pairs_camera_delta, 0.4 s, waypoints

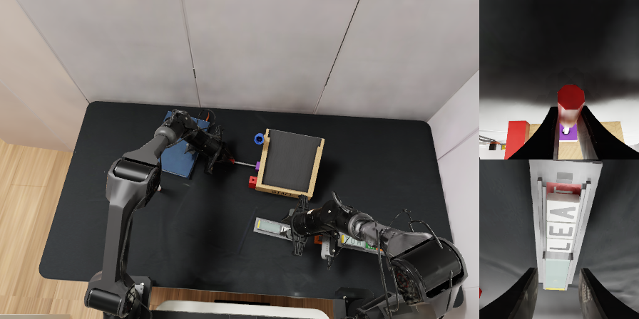R 133 197 967, -42 29 86, -19 90 -40, 31. L -35 1 1087, 61 44 65, 21 -89 41, 14. Camera 1012, 1 -41 -91

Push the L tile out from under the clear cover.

R: position x=+1 y=+11 z=+22 rotation rx=-1.0 ry=+1.2 rz=+2.3 grip=+1 | L: position x=+10 y=+2 z=+0 rotation rx=+0.0 ry=+0.0 rz=-0.4 grip=-14
